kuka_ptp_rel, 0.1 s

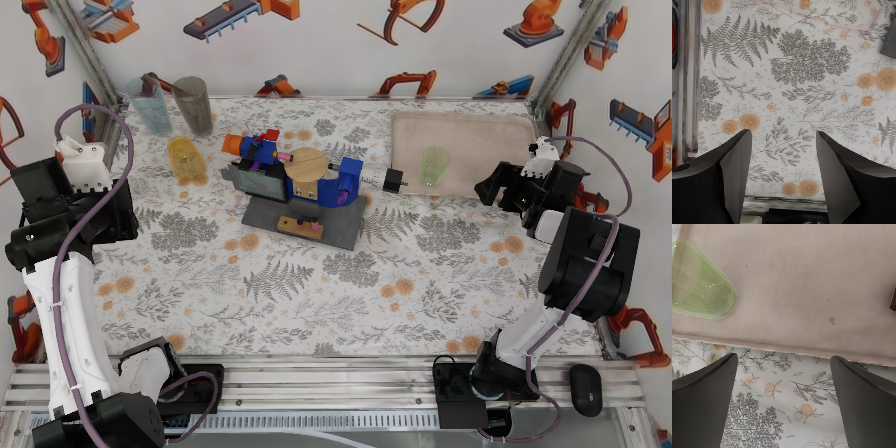R joints -23 99 44 22 -33 1, 417 -380 77, 86 23 -46, 8 -95 -31, 76. L joints 23 54 61 -53 12 14, 237 376 234, 71 6 -71, 9 -100 0, 52. Camera -172 7 954, 49 -2 -87, -1 -100 2

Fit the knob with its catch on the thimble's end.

R: PTP_REL {A1 0.03, A2 1.29, A3 -0.67, A4 3.33, A5 2.04, A6 -0.25}
R: GRIP(75.7)
L: GRIP(52.3)
